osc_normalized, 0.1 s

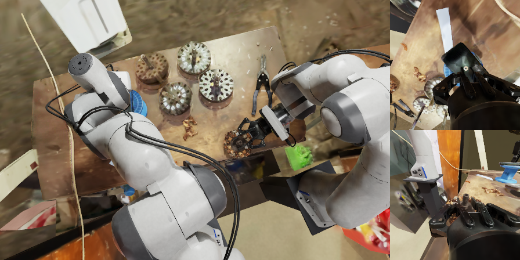R 287 -37 47, -16 95 -27, 99 17 0, 39. L 597 327 136, -5 0 -100, 85 52 -4, 22. Camera 241 167 1133, 15 -6 -99, -39 -92 0

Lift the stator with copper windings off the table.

[-0.002, 0.004, 0.001, 0.002, 0.006, 0.001, 1.00, 0.000, 0.000, 0.000, 0.000, 0.000, 0.000, 0.13]
